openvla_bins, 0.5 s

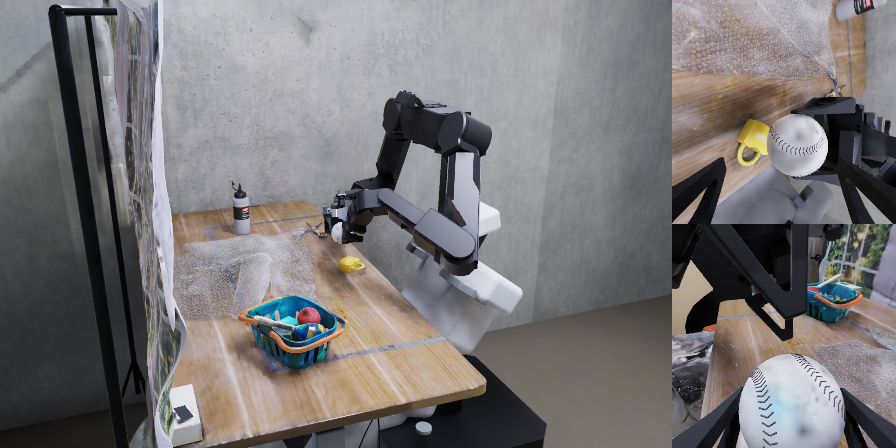R 21 25 1922, 0 47 -88, -100 1 0, 71. L 26 15 1851, -37 43 83, -4 -90 44, 88. Camera 824, 0 -94 -34

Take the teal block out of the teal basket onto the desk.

123 112 164 140 132 127 76 106 144 80 105 117 101 213
